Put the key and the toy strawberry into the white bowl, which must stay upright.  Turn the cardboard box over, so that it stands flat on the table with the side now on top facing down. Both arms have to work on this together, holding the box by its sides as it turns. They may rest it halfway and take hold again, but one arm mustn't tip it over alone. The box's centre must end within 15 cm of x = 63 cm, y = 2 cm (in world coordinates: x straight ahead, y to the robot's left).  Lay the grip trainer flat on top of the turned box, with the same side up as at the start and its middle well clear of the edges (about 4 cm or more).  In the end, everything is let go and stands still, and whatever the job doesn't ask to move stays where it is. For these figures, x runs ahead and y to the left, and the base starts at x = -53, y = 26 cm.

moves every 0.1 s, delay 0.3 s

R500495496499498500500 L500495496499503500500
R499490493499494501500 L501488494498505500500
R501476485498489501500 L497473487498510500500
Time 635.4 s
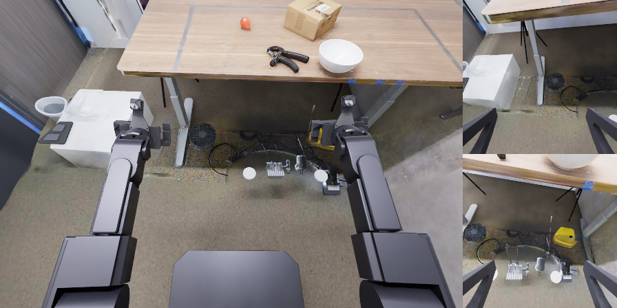C561 R578627347511552585599485496099e581606229 L437629347491552585599514502099e430606229

R510469477496487499500 L498462481498514499500
R516458474498485498500 L492453478499515502500
R512455474498483498500 L493451478498516501500
R511455473498483498500 L494450478498517501500
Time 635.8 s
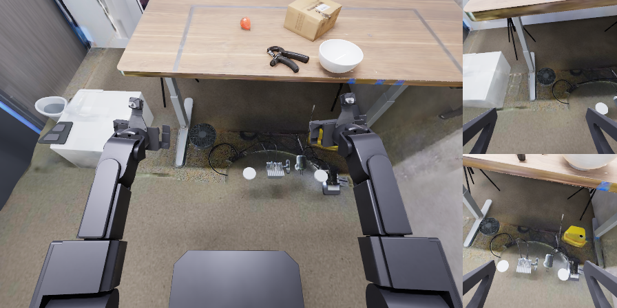C561 R574623343499557582599490509099e585605227 L440625343504558582599509489099e426604227

R510456473497483499500 L494451477498517501500
R510458473497484498500 L494453476498517501500
R510458473497484498500 L495455476498517501500
R508462474497484498500 L494459478497516502500
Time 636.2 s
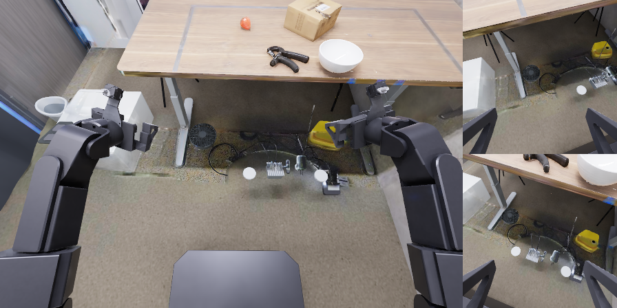C561 R575605331473562574593496537099e602597222 L439606332529563572592504460099e408596224

R510464476497485497500 L495460479497515502500
R508473483498489498500 L496469486499510502500
R508480491500493497500 L496476494502506502500
R503490495500496499500 L501487497501504500500
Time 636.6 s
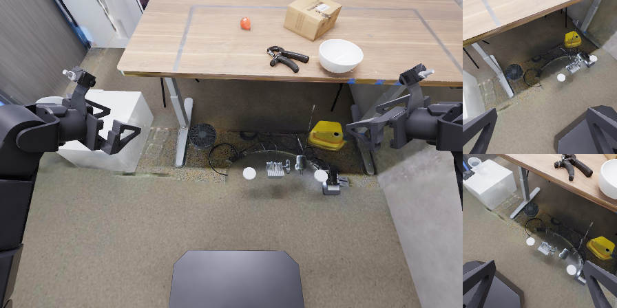C561 R576591321458565563583501555099e614589220 L438593322545567559581498441099e396587223

R504494500502499498500e511489500 L499494500e492492502
R503496501e509491500 L500495501e494494502
R504498499500499497500 L500496500
L502497499
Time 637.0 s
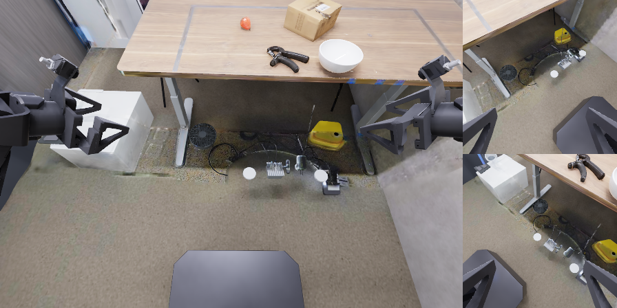C561 R577585317452566558578502562099e621583220 L437586319549567555576498435099e389581223

L503497499
R502499499 L502498500
hold
hold
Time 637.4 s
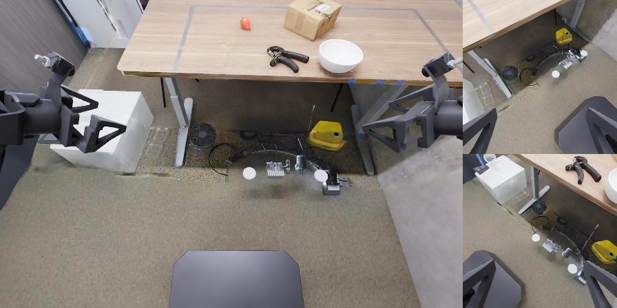C561 R578585317453567558578501562099e622581220 L437585319549567556576499435099e388580224

hold
B505499499
B510498498
B515497498
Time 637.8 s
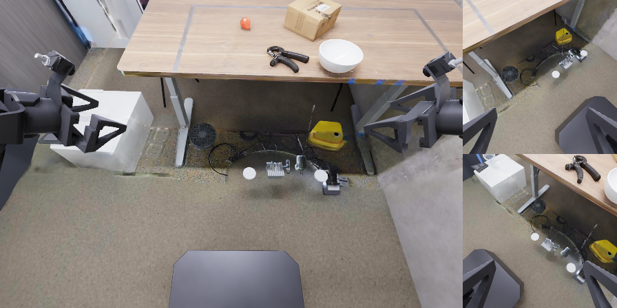C561 R578585317454567558578500562099e623581220 L437585319549567556576500434099e388580224

B519497498
B520496497
B520496497
B520496497
B520495497
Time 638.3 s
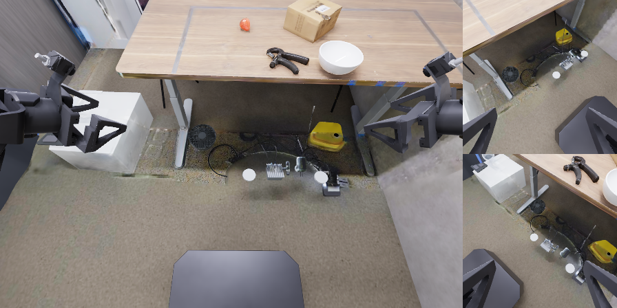C561 R576584322453567557577500563099e622579225 L435584322548567556576500435099e387579226

B520495497
B520495497
B520495497
B520496497
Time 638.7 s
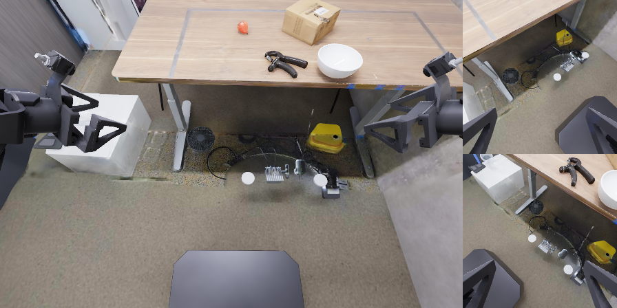C560 R580583320454567558578500563099e625579223 L438584321548567556576500435099e390578226

B520496497
B520496497
B520495497
B520495498
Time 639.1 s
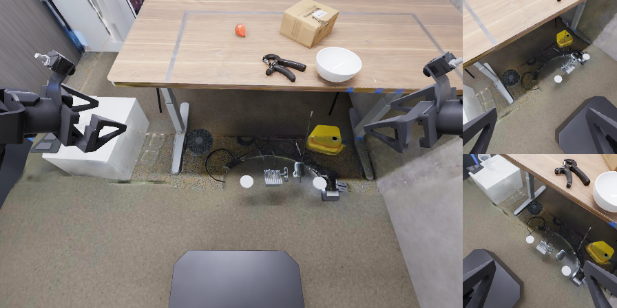C561 R582586322454567558578500562099e627582225 L440587324549567556576500435099e392581228

B520495498
B520495497
B520496497
B520496497
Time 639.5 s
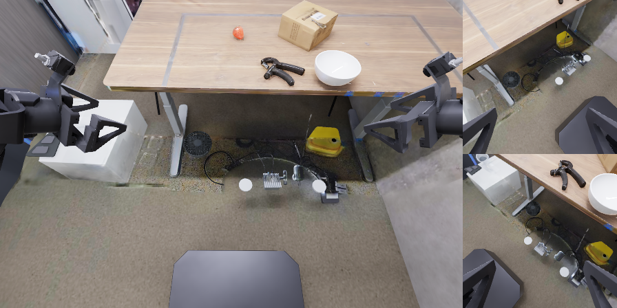C560 R578584324453567557577500563099e624580227 L437585324548567557576500435099e389579228

B520496497
B520495497
B520495497
B521495497
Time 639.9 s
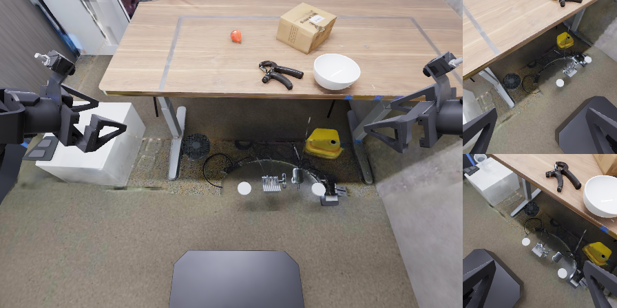C561 R577583322453567557577500563099e623579225 L436583322548567556576500435099e388578226

B521495497
B521496497
B520496497
B520496497
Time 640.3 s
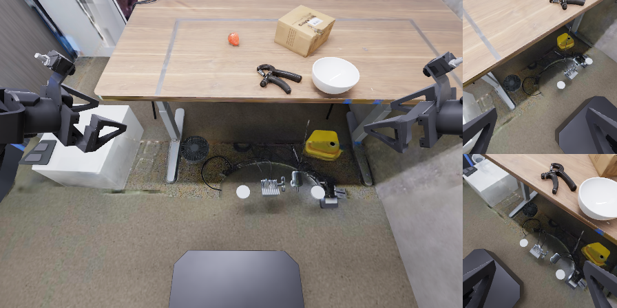C561 R577584323454567558578500563099e623579226 L436584324548567556576500435099e388579228

B520495497
B520495497
B520495498
B520495498
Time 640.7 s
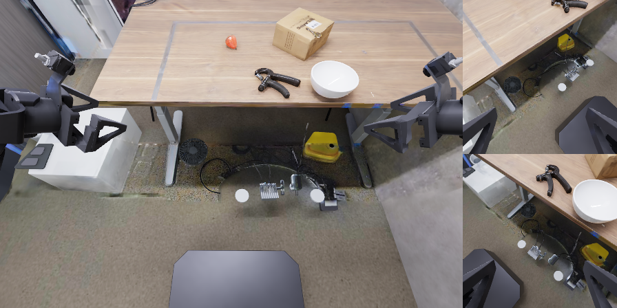C561 R583588320453567557577500563099e629583224 L442588321548567556576500435099e394583225

B520496497
B520496497
B520496497
B520495497
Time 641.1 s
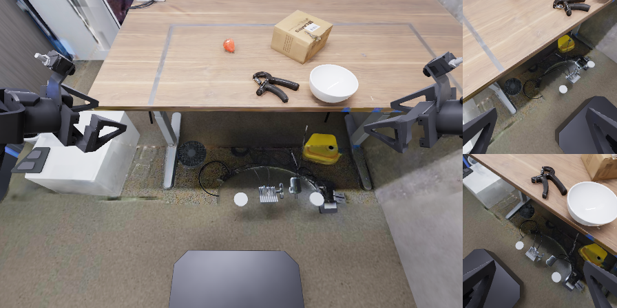C560 R579582325453567557578500563099e624578228 L437583325548567556576500435099e390577229

B520495497
B520495497
B520495497
B520496497
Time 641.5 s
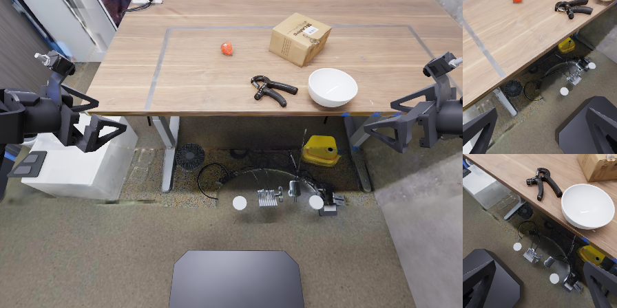C561 R579587316454567558578500562099e623582219 L438587319549567556575500434099e389582224

B521496497
B521496497
B521496497
B520495497
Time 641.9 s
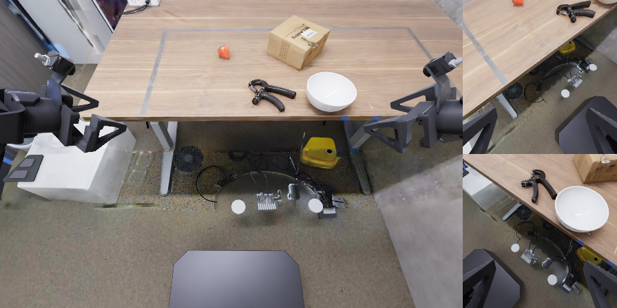C561 R579586321454567558578500562099e624582224 L438587324549567556575500434099e389581228

B520495497
B520495497
B520495497
B520496497
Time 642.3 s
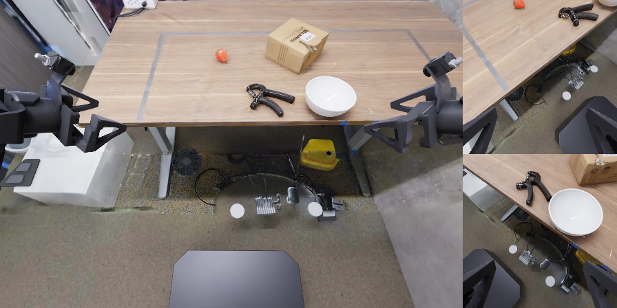C560 R579586322453567557577500563099e625581226 L437586323548567557576500436099e390581227

B520496497
B520496498
B520495498
B520495497
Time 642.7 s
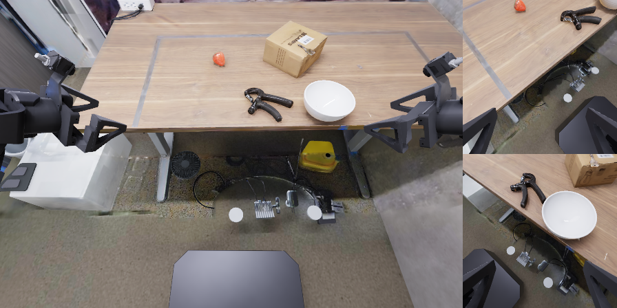C560 R580587320454567558578500563099e625583223 L438587321548567556576500435099e390582225

B520495497
B520495497
B520496497
B521496497
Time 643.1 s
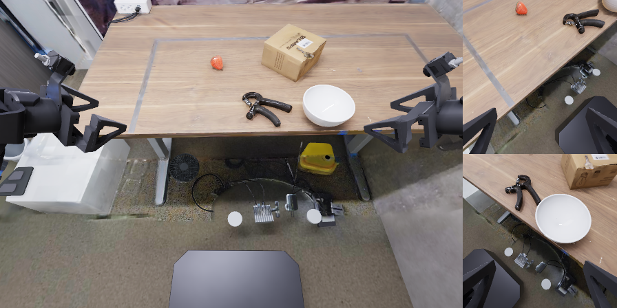C561 R581586319453567557577500564099e628582223 L440587319548567557577500436099e393581223

B521496497
B521496497
B521495497
B520495497
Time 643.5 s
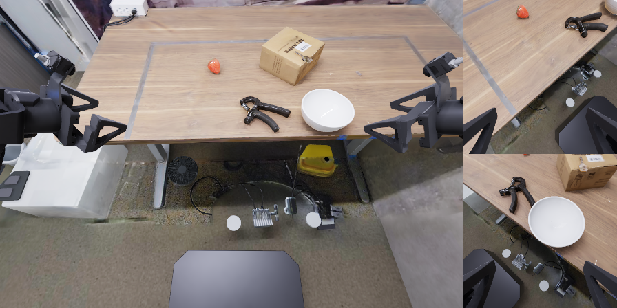C561 R578586321453567557578500563099e624582224 L437586322548567556576500435099e389581226

B520495497
B520495497
B520496497
B520496497
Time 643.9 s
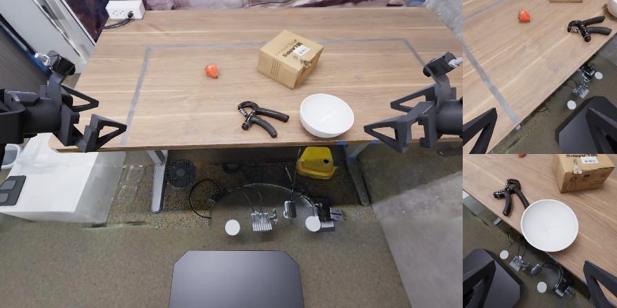C561 R576585323453567557577500563099e622581226 L435586323548567557576500436099e387580227

B520496497
B520496498
B520495497
B520495497
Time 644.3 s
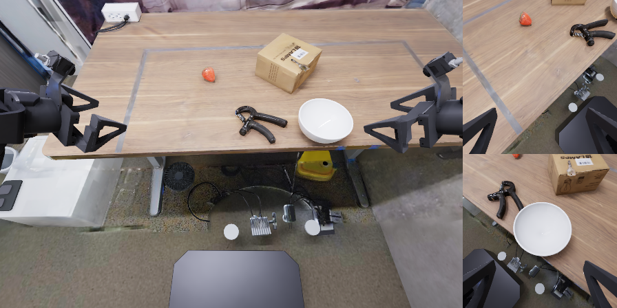C561 R580585323453567557577500564099e626581227 L438586324548567557576500436099e391581227

B520495497
B520495497
B520496497
B520496497
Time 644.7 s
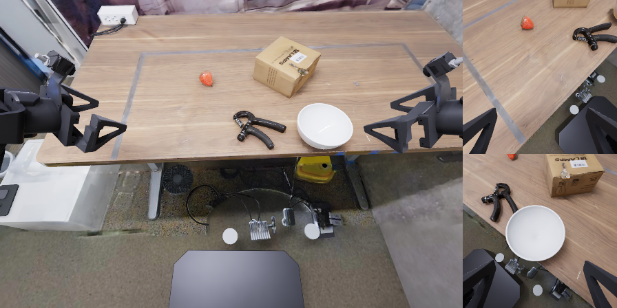C560 R578585323454567558578500562099e623581225 L437586325549567556575500434099e388580230

B521496497
B521496497
B521495497
B520495497
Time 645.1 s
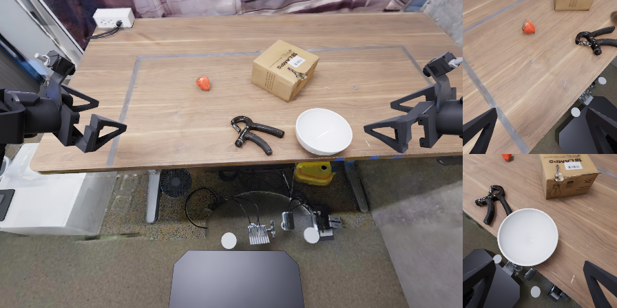C561 R578585323453567557577500564099e625580227 L437585323548567557577500436099e391580226

B520495497
B520495497
B520496497
B520496498
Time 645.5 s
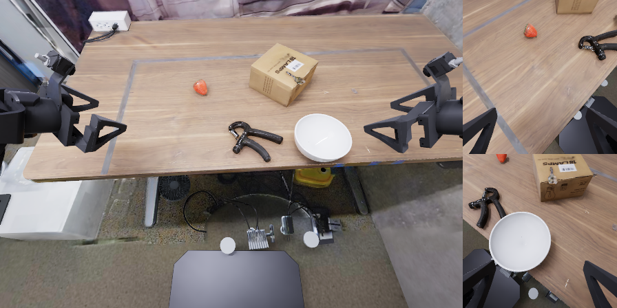C561 R582582323453567557577500563099e628578226 L440583323548567556576500435099e393577227

B520496498
B520496497
B520495497
B520495497
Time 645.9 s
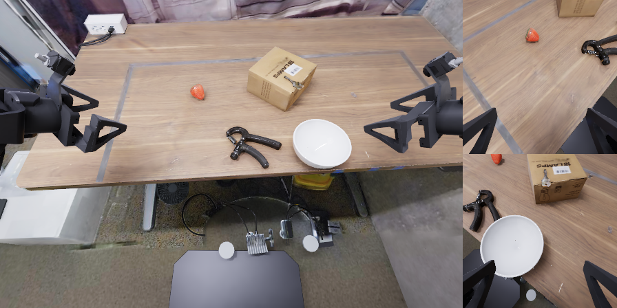C560 R578580319453567557578500563099e624576222 L437581320548567556576500435099e389575224

B520495497
B521495497
B521496497
B521496497
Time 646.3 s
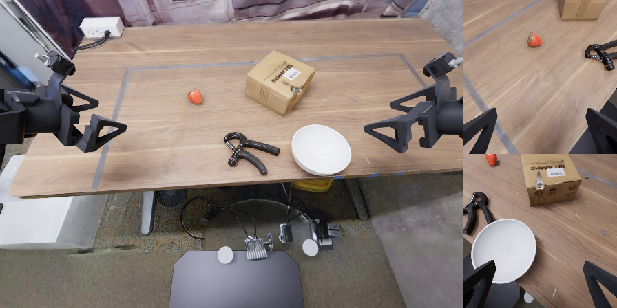C560 R577586320453567557577500563099e623582224 L436586321548567556576500435099e389581224

B520496497
B520496497
B520495497
B520495497
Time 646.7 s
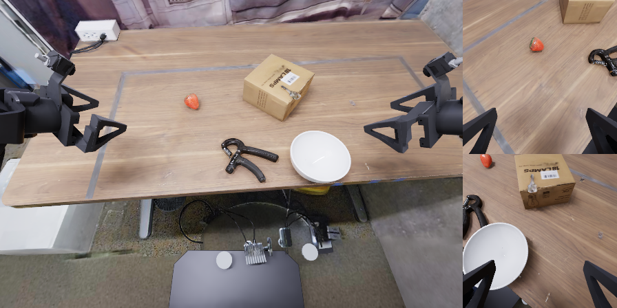C560 R577586322454567558578500563099e622581225 L436586323548567556576500435099e388581227

B520495497
B520495497
B520496497
B520496497
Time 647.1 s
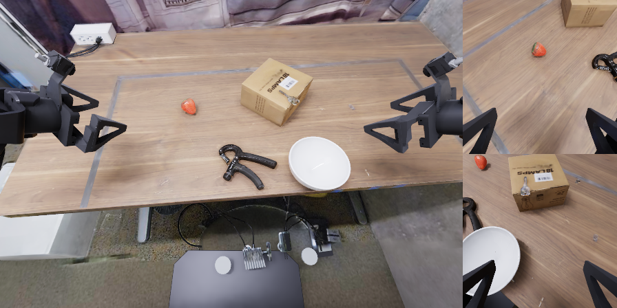C561 R580589317454567558578500563099e626585220 L439589319549567556576500435099e391584223

B520496498
B520496497
B521496497
B521495497
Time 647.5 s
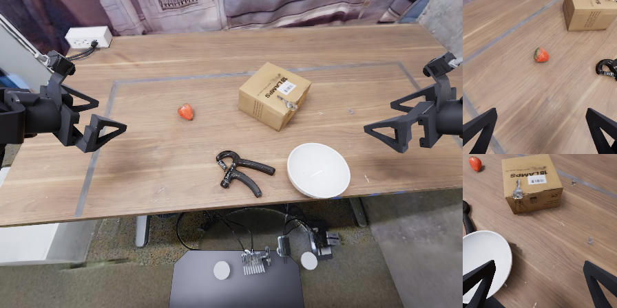C561 R579582319452567557576500564099e626578223 L437583318547567557577500436099e391577221

B521495497
B521495497
B520495497
B520496497
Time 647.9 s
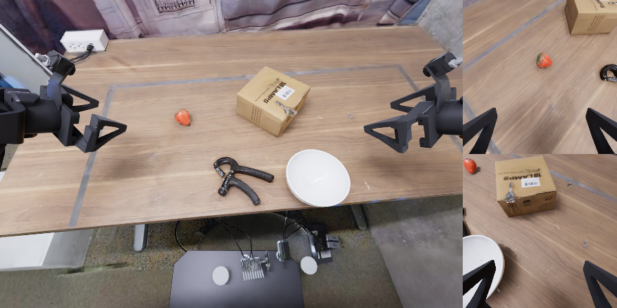C561 R579587323453567558578500563099e624582226 L437587324548567556576500435099e390582228

B520496497
B520496497
B520496498
B520496497
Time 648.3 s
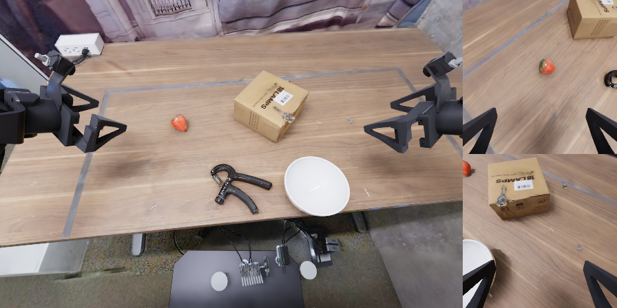C561 R577583325452567557577500564099e625579229 L436583323547567557577500436099e390578227

B520495497
B520495497
B520495497
B520496497
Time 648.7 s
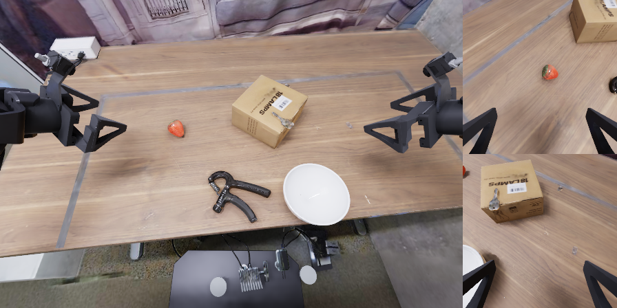C561 R579585324453567557577500563099e625580227 L438585324548567556576500435099e390580228

B516497498
B511498499
B506498499
hold
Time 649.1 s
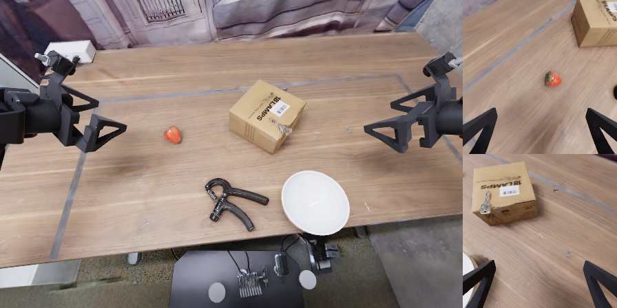C560 R581586318454567558578500563099e627582221 L440587320548567556576500435099e392581223

hold
hold
hold
R495501500498500498494 L502502501499501501500
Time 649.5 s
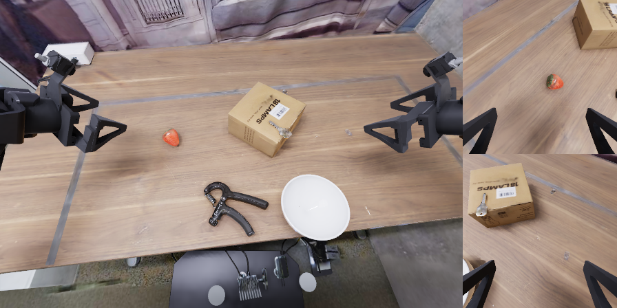C560 R579585323453567557577500563099e625581227 L437585323548567556576500435099e390580228

R490502501496500497494 L503504501498501502500
R477502502494498494488 L506507503498503503493
R469501504493498491492e505491535 L508509505497504505493
R458500504492496491488e503490545 L510514507495505506492e492489520
R459503500489495487493 L511518508494506507500e490486524
R460501504490496488489 L508522507492507509493
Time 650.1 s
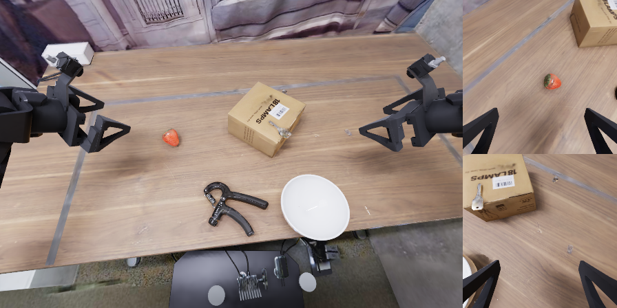C560 R575588323459576551579502562087e625580232 L440587323548570553574500433094e390579230

R452501505490496492492e497475563 L510520509492506508495
R446504504489495493488e501454573 L512520510492506508493
R458504501488493487492 L515521509493507507500e499490530
R471505503489496486489 L517521509493506505495e499488529
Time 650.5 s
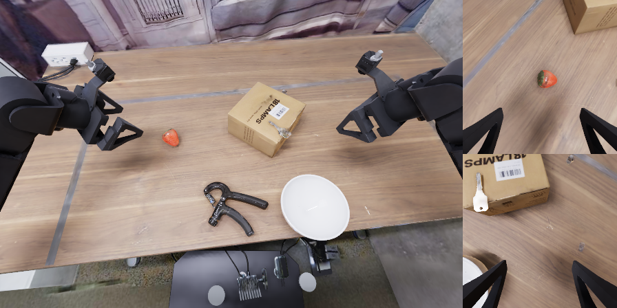C560 R559591324473591532579501562069e624572254 L445594325543580541566502425083e388575240

R473507503490497488493 L509519506493505507500
R476506504492498491500e478464546 L502513507495503506500
R472503504494497495500 L503510506497502503500e498489515
R471503503495496496500 L505509505498502502500e496488514
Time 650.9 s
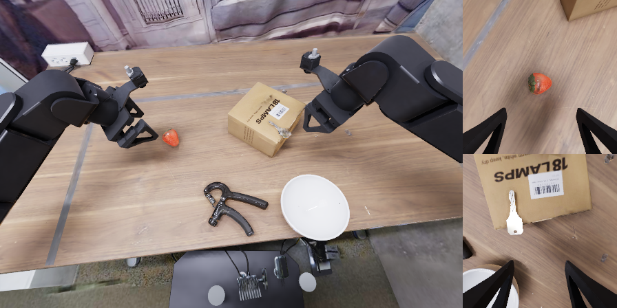C560 R547592324485597517576500565056e622556277 L452600327541586530558501419077e388573250

R473503502495497497500e475483529 L500508503497502504500
R477500503497497497500e478482525 L496506504498500503500
R481498505499497497500 L499506504
R481500502498497499500 L501505503498500501500e495488509
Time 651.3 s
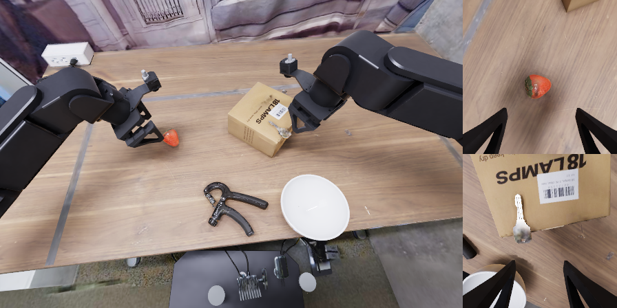C560 R541595324495600505575501566054e615545290 L454603329537590525554501416076e388570256

R480501501498497499500 L501505503e494485511
R480500501498498499500e480481519 L496503503498501503500
R480498502498497498500e479476521 L496505503498500503500
R485495505501496497500 L499504503
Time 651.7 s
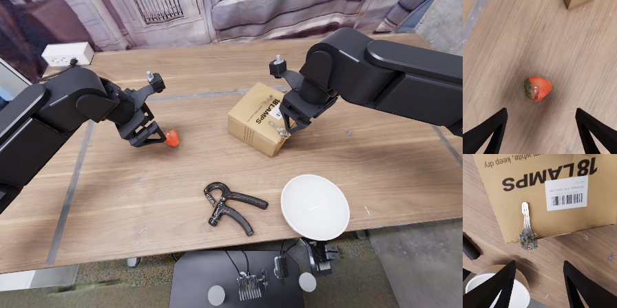C560 R538595325498600503575500566054e611541295 L455605329536590523553500415076e388568258

R485498503 L500503502e498494505
R487501499e489496508 L500502502e498494504
R487500499e490496508 L497501502
R488497501 L496500502
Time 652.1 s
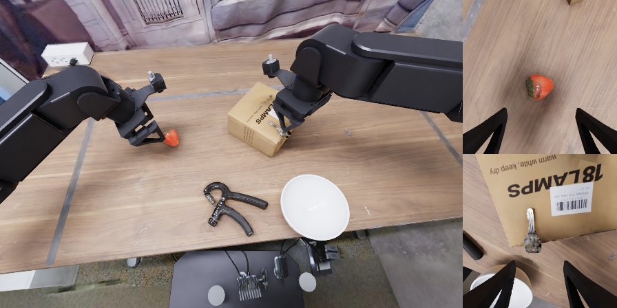C560 R536595325500600501575499566054e608535299 L455606329534591522553500415076e387565260

R487497502 L496500502
R490498502 L496500502
R495499502 L497501502
R498499501
